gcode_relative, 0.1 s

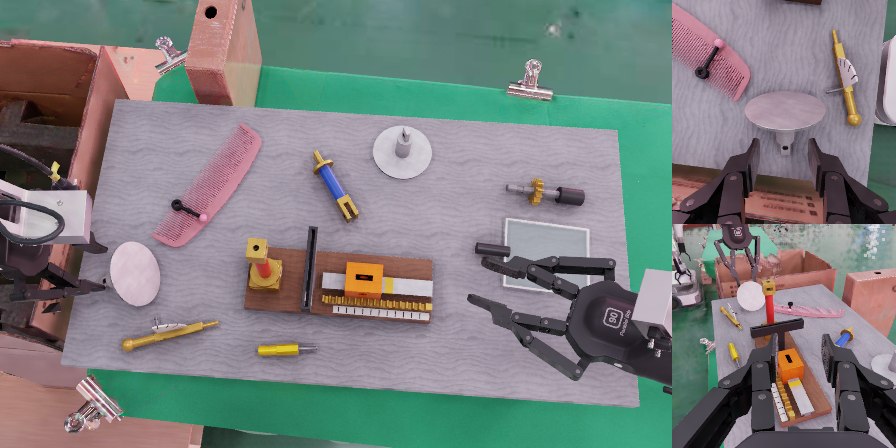R 412 -133 347, 32 92 -21, 95 -32 1, 35. L 426 304 232, 5 -36 -93, -99 -13 0, 42. Camera 232 3 990, 34 3 -94, 8 -100 0

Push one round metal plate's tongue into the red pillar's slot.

T1 G91 G1 X0.0 Y0.0 Z0.0 A0.0 B0.0 C0.0 S35.9
T2 G91 G1 X0.0 Y0.0 Z0.0 A0.0 B0.0 C0.0 S41.8
